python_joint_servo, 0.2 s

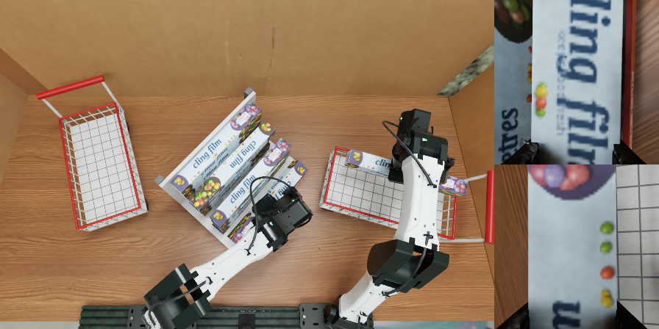R joints -16 120 117 -79 25 91, 392 -445 190, 1 -45 -90, -94 30 -16, 37. L joints -53 114 83 -39 -27 -2, 325 -66 93, 56 2 -83, -60 -68 -42, 37. Camera 151 2 988, 32 0 -95, -1 -100 0
right.servo_j([-0.282, 2.099, 2.048, -1.376, 0.440, 1.585])
right.gripper.move(0.037)
left.servo_j([-0.931, 1.983, 1.449, -0.673, -0.479, -0.034])
left.gripper.move(0.037)

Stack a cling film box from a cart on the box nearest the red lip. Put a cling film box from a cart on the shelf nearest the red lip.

right.gripper.move(0.000)
left.servo_j([-0.930, 1.979, 1.446, -0.669, -0.481, -0.031])
left.gripper.move(0.000)
